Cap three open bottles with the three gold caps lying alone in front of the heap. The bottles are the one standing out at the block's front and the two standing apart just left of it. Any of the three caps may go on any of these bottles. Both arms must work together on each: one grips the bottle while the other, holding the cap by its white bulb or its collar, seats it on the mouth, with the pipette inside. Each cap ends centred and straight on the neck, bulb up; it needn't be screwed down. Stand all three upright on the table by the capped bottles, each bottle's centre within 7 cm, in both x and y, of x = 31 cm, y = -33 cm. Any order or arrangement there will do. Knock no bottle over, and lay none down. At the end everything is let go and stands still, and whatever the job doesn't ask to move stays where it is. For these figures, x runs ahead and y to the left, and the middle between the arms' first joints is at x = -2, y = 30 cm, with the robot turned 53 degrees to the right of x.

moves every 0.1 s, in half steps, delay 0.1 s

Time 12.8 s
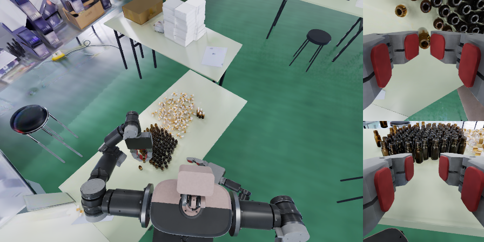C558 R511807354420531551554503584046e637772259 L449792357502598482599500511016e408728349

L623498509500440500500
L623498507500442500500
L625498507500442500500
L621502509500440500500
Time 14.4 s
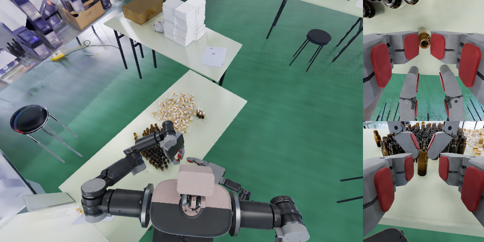C558 R511807354420531551554503584047e637772259 L499810361513598489562500579016e437731344

hold
hold
hold
hold
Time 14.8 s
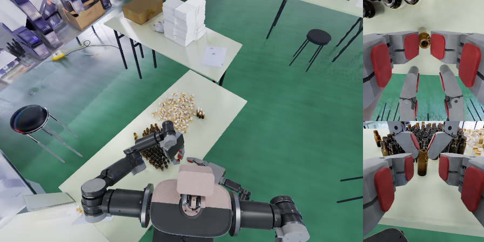C558 R511807354420531551554503584048e637772259 L499810361513598489562500579016e437731344

hold
hold
hold
hold
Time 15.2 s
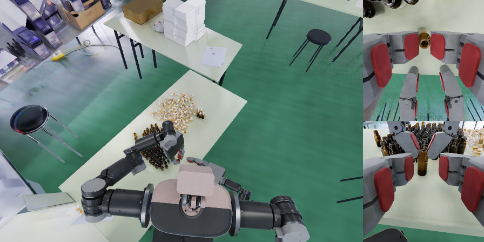C558 R511807354420531551554503584048e637772259 L499810361513598489562500579016e437731344

hold
hold
hold
hold
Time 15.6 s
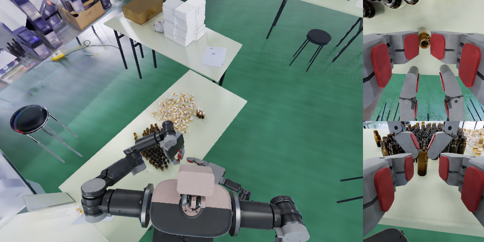C558 R511807354420531551554503584048e637772259 L499810361513598489562500579016e437731344

hold
hold
hold
hold
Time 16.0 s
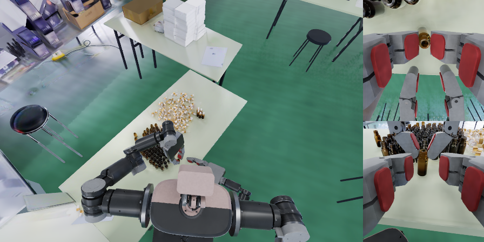C558 R511807354420531551554503584048e637772259 L499810361513598489562500579016e437731344

hold
hold
hold
hold
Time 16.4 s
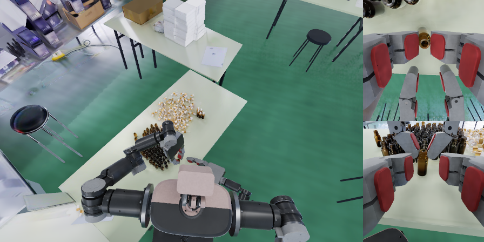C558 R511807354420531551554503584048e637772259 L499810361513598489562500579016e437731344

hold
hold
hold
hold
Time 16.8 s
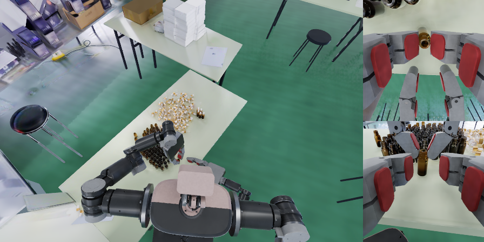C558 R511807354420531551554503584048e637772259 L499810361513598489562500579016e437731344

hold
hold
hold
hold
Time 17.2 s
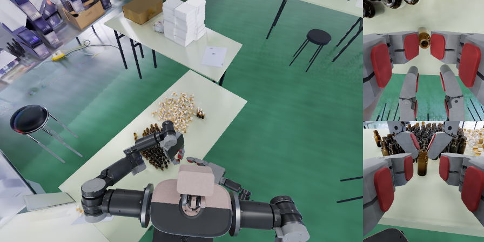C558 R511807354420531551554503584048e637772259 L499810361513598489562500579016e437731344

hold
hold
hold
L500502500500500500533
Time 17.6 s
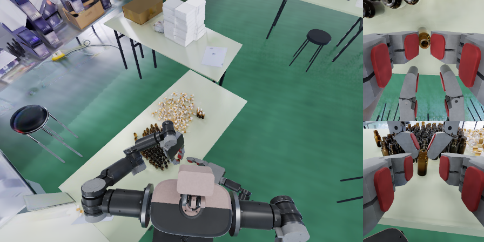C558 R511807354420531551554503584048e637772259 L499810361513598489562500579016e437731344

L500504500500500500533
L500502500500500500509
hold
L500482500
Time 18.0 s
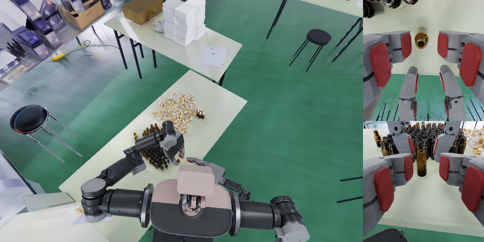C558 R511807354420531551554503584048e637772259 L499810361514598489562500579042e437730344

L500466500500500500506
L501460508504508500500
L501458514506518499500
R494502505e506500518 L504474526512534499500
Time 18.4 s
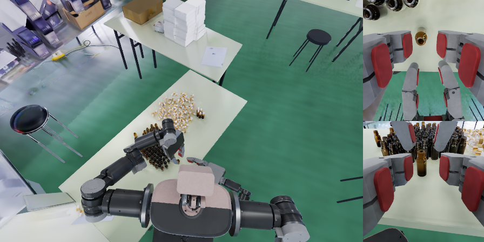C558 R511807354420531551554503584047e637772260 L499802363513599491567498574043e438726345

R489506507e500502522 L505490538518546498505
R485508511 L502494542520552500500
R481508514 L502496544520554500500
R475508516500502498500 L504496546520556500500
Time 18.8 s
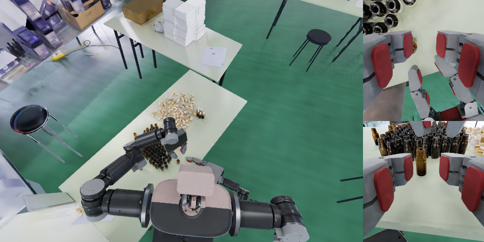C558 R508809356420531551554503584047e635773263 L500800371512599499591489541045e438722346

R472510519 L502496546522556500505e498508498
R485506511e494502523 L502496544522556500500e494518499
R496500502e507498515 L504496542520556500500
L502496544520556500505
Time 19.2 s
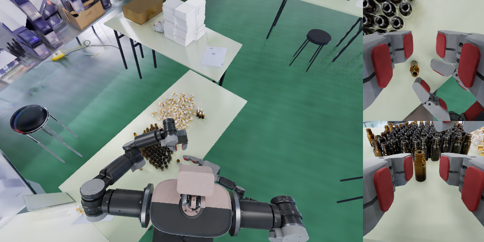C558 R504810359420532551555503583047e632774266 L501800380514598510599486495048e436723347

L502496544520556500500
L500498544522556500500e480528500
L500498544522556498500e482534496
L504498542518554498506
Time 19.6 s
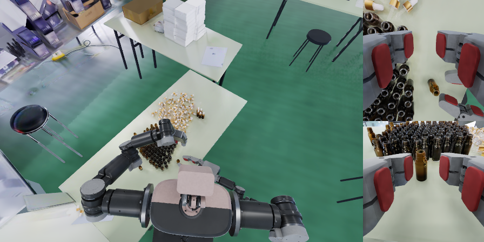C558 R504810359420532551555503584047e632774266 L501799390521596519586491450049e430725348

L502496544520554500500
L500496546522556500500
L500498544520556500500e478514500
L500498544520554500506e484514497
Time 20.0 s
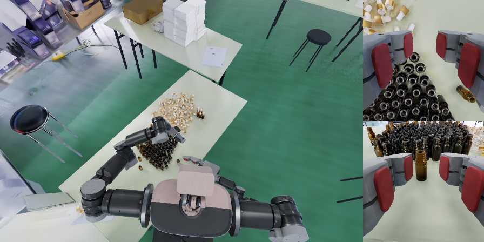C558 R504810359420532551555503584046e632774266 L502798400531593522556502417049e424727349

L504496542518552498500
L501512534514540499500
L500526528510526499500
L503532514506514499500
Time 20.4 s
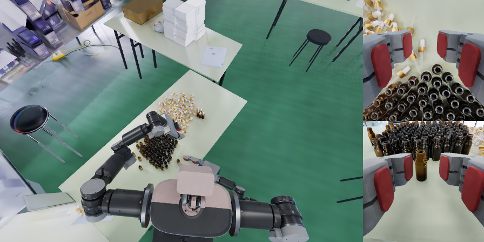C558 R504810359420532551555503584046e632774266 L503800408539590521527511404049e421729349

L502536504
L500522500e511518493
L500506498498500502505e512510495
hold
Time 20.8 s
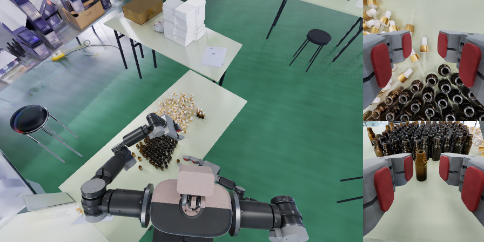C558 R504810359420532551555503584046e632774266 L503805408539590521525512404049e421731348

hold
hold
L500500500500500500506
hold
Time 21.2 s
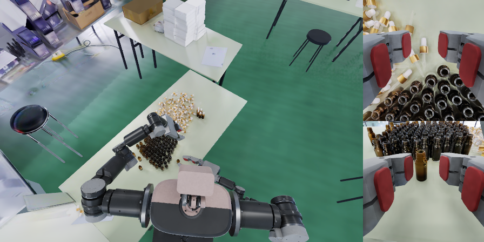C558 R504810359420532551555503584046e632774266 L504804408538590521525512404048e422731348

hold
hold
L500500500500500500505
hold
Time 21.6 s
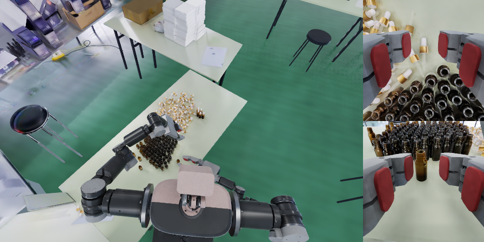C558 R504810359420532551555503584046e632774266 L504804408538590521525512404047e422731348

hold
hold
hold
hold
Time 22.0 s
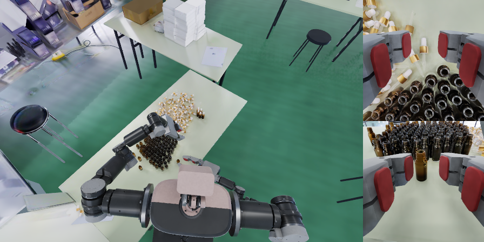C558 R504810359420532551555503584046e632774266 L504804408538590521525512404046e422731348

hold
L500500500500500500506
hold
hold
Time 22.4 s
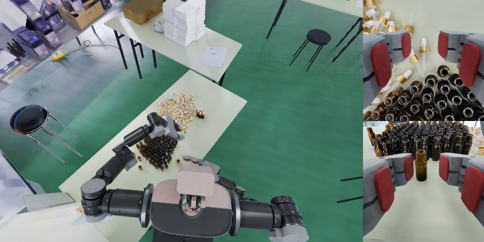C558 R504810359420532551555503584046e632774266 L504804408538590521525512404044e422731348

hold
L500500500500500500505
hold
hold
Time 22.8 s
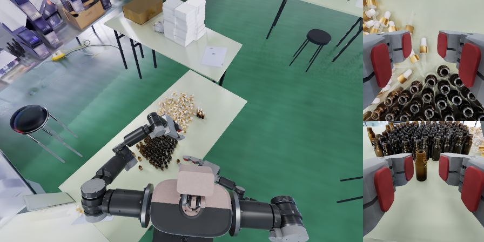C558 R504810359420532551555503584046e632774266 L504804408538590521525512404043e422731348

hold
L500500500500500500505
hold
hold
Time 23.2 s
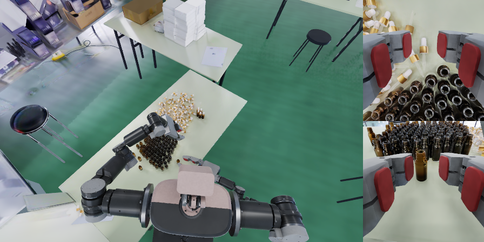C558 R504810359420532551555503584046e632774266 L504804408538590521525512404043e422731348

L500500500500500500505
hold
hold
hold
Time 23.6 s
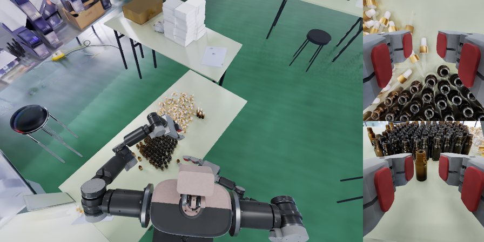C558 R504810359420532551555503584046e632774266 L504804408538590521525512404042e422731348

L500500500500500498506
hold
hold
hold
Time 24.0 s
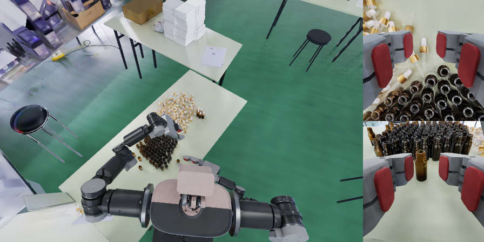C558 R504810359420532551555503584047e632774266 L504804408539590521525511404044e422731348

L500500500500500500505
hold
hold
L500500500500500500505
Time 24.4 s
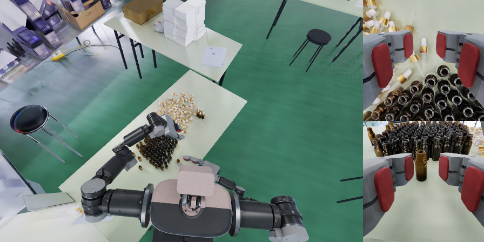C558 R504810359420532551555503584047e632774266 L504804408539590521525511404047e422731348

hold
hold
hold
L500500500500500500506
